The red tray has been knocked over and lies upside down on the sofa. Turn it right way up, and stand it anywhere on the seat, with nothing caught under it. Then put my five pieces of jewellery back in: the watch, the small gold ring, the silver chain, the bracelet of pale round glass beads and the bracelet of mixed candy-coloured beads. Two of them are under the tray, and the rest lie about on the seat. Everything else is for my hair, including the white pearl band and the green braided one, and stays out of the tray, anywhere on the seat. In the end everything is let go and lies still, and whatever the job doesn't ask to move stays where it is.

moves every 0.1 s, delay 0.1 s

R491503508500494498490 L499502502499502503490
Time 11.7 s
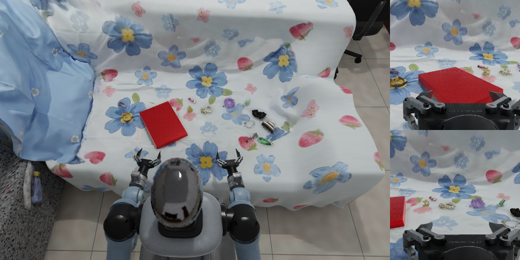C560 R538804396488524596599497514104e556785233 L434806397517526595599498483104e415785234

R482505516500488496490 L498505504498505506490
R473508525500482493477e545511540 L495506508497508509476e459499517
R466511530500478492482e551511552 L494509510496509511481e453498521
R465512533500476491474 L494508510497510512471
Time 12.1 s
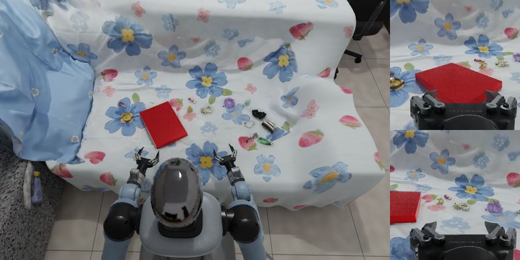C560 R529807403470526592594491533086e567788244 L434808398522532592597506475085e406785238

R466512533499476491482 L494509510496510511480
R468511533499477491474 L492509510496509511471
R468511534500477491482 L493508511497509511480
R467512534500477491473 L494509510496509511471
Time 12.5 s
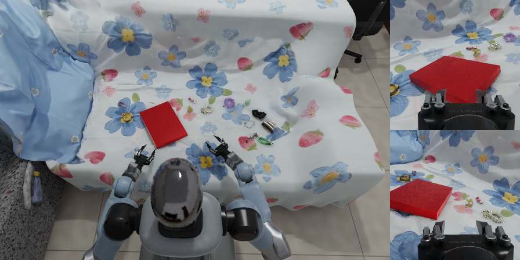C560 R514811415443532576574480564055e582791271 L432812402529541586590519461051e391784247

R468512534500477491481 L495509510496509512480
R468512534500477491473 L495509511497510512471
R469512535500478491482 L496510511496510511480
R468514535500478491477 L494514514496507509478
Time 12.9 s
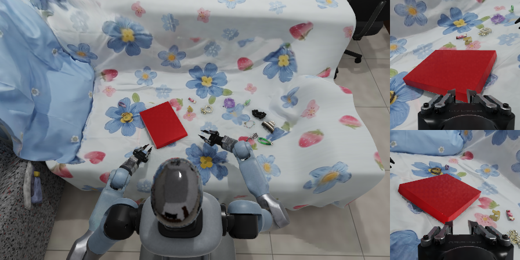C560 R499816428425540552544472585024e584789302 L430816405533551579579530447018e379782258

R468516533499477491485 L494515517498506507487e480492529
R472521531499485494486 L494520518499503504495e488497524
R476525530499494497495 L494521520
R482527517 L497518515
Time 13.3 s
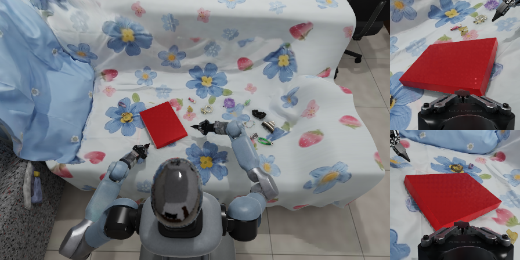C560 R486822440418548532518468593000e575784329 L428823412534556575573535441000e372780268

R488519512 L498513511
R496510507 L499506505
R497503502 L500502502
hold
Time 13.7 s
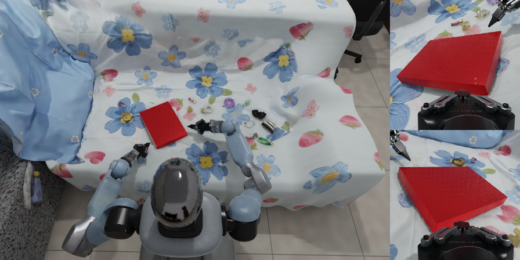C560 R481828444418549530516470594000e569783335 L427827415534556575573535441000e373782272

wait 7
R499508499 L501508500
R497514499 L503514501
R496516497 L504515501
R495513495 L505510503
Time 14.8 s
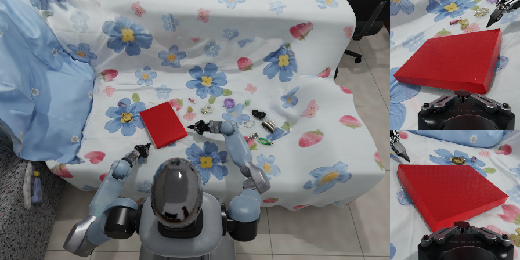C560 R480831444418549530516469594000e567784335 L428831416534556575573535441000e375783272

R495510495 L506508504
R494508495 L506507503
R494508496 L506507503
R494507496 L505506503
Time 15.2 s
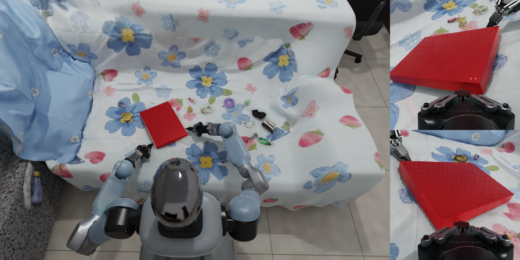C560 R478835443418549530516469594000e566785335 L431834417534556575573535441000e376785274

R493505495 L506504504
R491504492 L509502504
R491504491 L509500502
R492504491 L508498499
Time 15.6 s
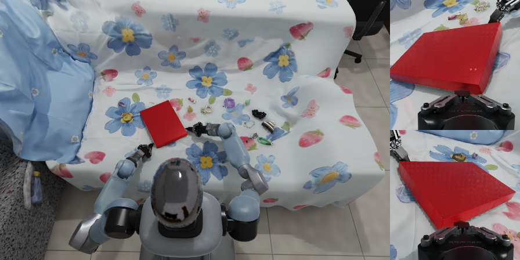C560 R478835444419549532518468593000e566785334 L431836419532557576573536442000e378786275

R494505491 L507497498
R494505492 L506497497
R494505492 L506497497
R494504491 L506498497
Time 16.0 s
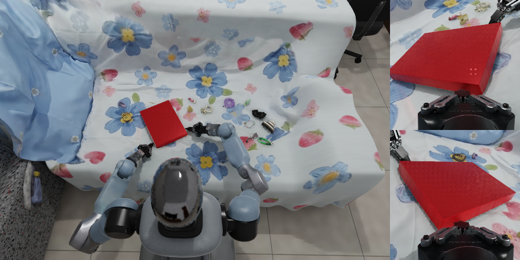C560 R478835444419549532518468593000e566785334 L431836419532556576573536442000e378786275

R493503491 L506499497
R493503492 L506499497
R494503492 L506499497
R494503492 L506499497
R494504492 L506499498
R494504492 L506499498
R494500492 L506496498
R494497492 L506493498
R494490493 L506486499
R494483496 L506479501
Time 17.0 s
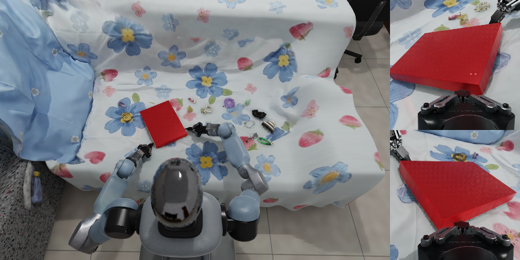C560 R478835443419550531518469594000e566785334 L430835419532557575573535442000e377786275

R493474499 L506470504
R493467502502499502500 L505464506503502500500
R492462505505499503500 L504459509507502502500
R491461506506498504500 L503458510510502504500
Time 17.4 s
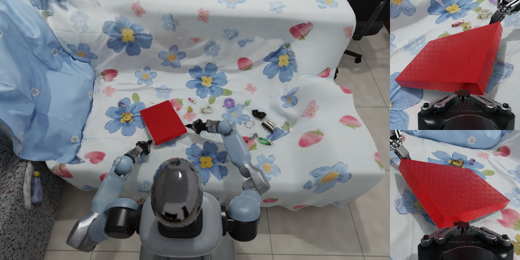C560 R477826445419549532518468593000e567784335 L430825420532556576572537442000e375784277

R489459510507498504500 L501457513512502505500
R488458512507499505500 L500457516512502505500
R485459515508499505500 L497458519512502505500
R484460517508499505500 L496459521513502505500
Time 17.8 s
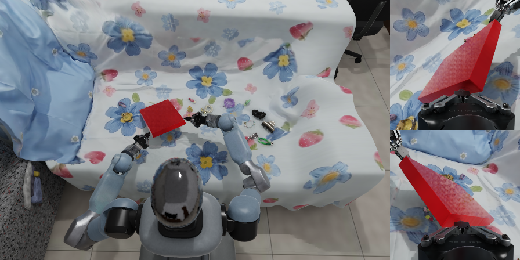C560 R475810451417541537520460590000e567782337 L428810426529547584568552448000e373782279

R483462520507499505500 L494462523513501505500
R482465522507499505500 L493465524512501505500
R481469523507499504500e488486521 L492469526511502505500
R481472524507499504500e488484522 L492472527511502505500
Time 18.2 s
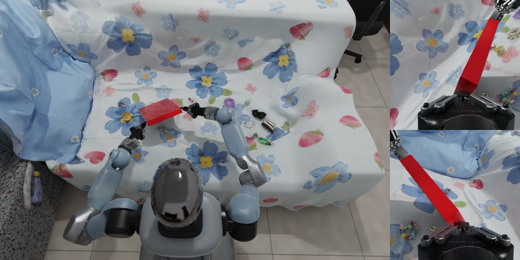C560 R470796461415532541523452585000e562779344 L423795437526533591563565458000e371781284

R480477523507498504500 L490476527510501505500
R479481522506498504500 L491480527510501505500
R484489515503499502500 L495487519507501504500
R489495506502499501500 L499495510503501501500
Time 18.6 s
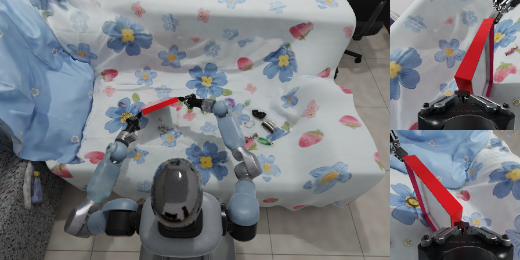C560 R464787471413524544526446580000e557773351 L418786448524522594557576468000e371781290

R491497502 L502496505502502500500
R491497502e501491507 L502496505502501501500
R490497502501498501500e501490507 L502497505502501501500
R492498501 L503496505502502500500
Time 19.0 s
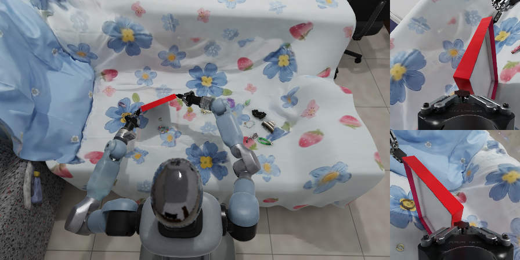C560 R463785474413522544527445579000e555770354 L416784451524520595555578470000e371781292

R493499500501499500500 L503497503
R493499498 L503499501
R494500496 L505499500
R494501496 L505499499
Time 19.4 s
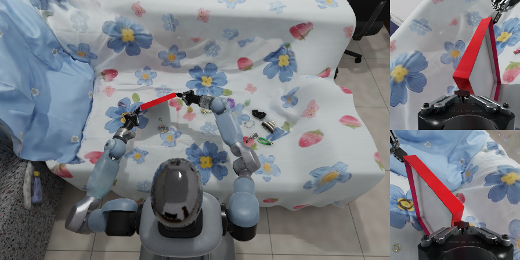C560 R462784476413521545527444578000e555768356 L415783452524518595555578471000e371781293

R494501496 L506500499
R494501496 L506500499
R494501496 L505500499
R493501495 L505500499
R493501495 L505500498
R494501495 L505500498
R494501495 L506500498
R494501495 L506500498
R494501495 L505500498
R494498495499498500500 L506498498499501499500
R494496494497498499500 L507495498497501498500
R495490494494498497500 L508489498494501497500
R496484493492498496500 L509483497493501496500
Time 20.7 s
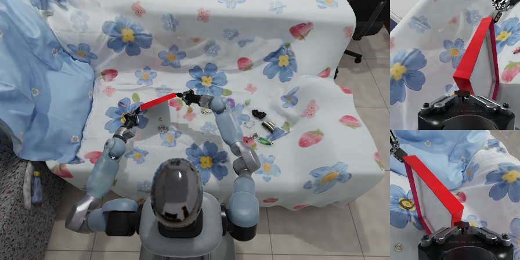C560 R462784475414525544526447581000e555767356 L415783452524522594556576468000e371780295

R497476492490498495500 L511475496491502494500
R498474490488498494500e510475513 L512472495489502493500
R503471485488500494500e517476509 L516467494489503493500
R510474480487502492500 L521468491488505492500
